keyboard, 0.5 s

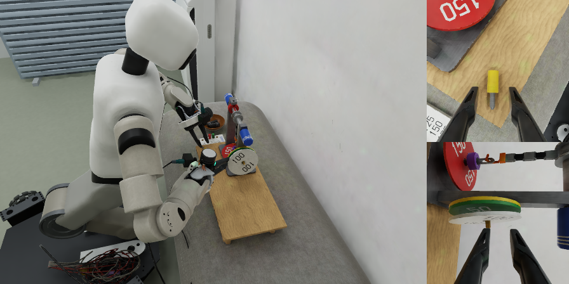R 37 647 641, 63 21 75, 22 -97 8, 16. L -37 722 823, 44 78 -44, -72 0 -70, 28. Camera 827, 0 66 75, 100 0 0

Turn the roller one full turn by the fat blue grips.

R> a15 r51 w5 i1 q12 j3 L> x1
